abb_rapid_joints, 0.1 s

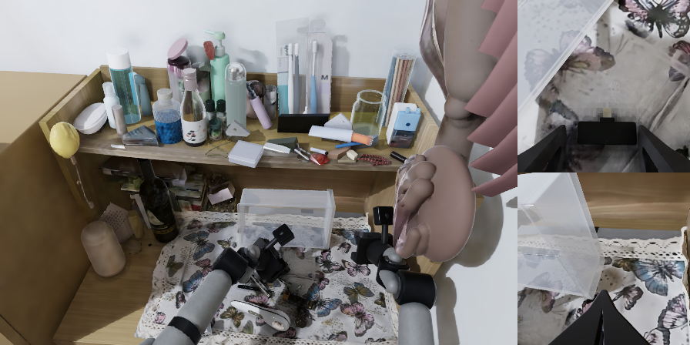R joints 5 9 10 -117 8 50 -22, 586 -211 131, 84 29 -46, 23 -96 -18, 0. L joints -12 4 -23 -81 -16 34 -41, 566 -22 15, 40 -59 -70, -83 -56 0, 53. Camera 29 19 803, 76 4 -65, 7 -100 2
T_ROB_R: MoveAbsJ [5.5,8.8,9.9,-116.9,8.0,49.7,-22.5], vmax, fine, tool0;
T_ROB_R: g_MoveTo 0.0;
T_ROB_L: MoveAbsJ [-12.5,4.2,-23.5,-81.3,-16.1,34.4,-41.2], vmax, fine, tool0;
T_ROB_L: g_MoveTo 52.5;

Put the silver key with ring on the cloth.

T_ROB_L: MoveAbsJ [-12.5,4.5,-23.4,-81.6,-15.9,34.7,-41.4], vmax, fine, tool0;
T_ROB_L: g_MoveTo 53.0;
